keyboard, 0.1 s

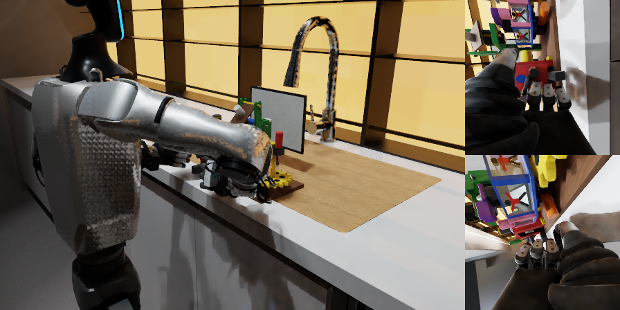R -18 358 821, 32 59 75, 88 10 -46, 0, tips -2 -88 137, -2 -104 137, 3 -82 91, 19 -84 92, 32 -91 85. L -83 306 902, 99 -2 -13, 13 22 97, 46, tips -6 73 140, -5 133 142, 6 89 85, 19 95 85, 32 100 78. Camera 378, 0 33 94, 100 0 0

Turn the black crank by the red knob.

L> d1 w1 z4
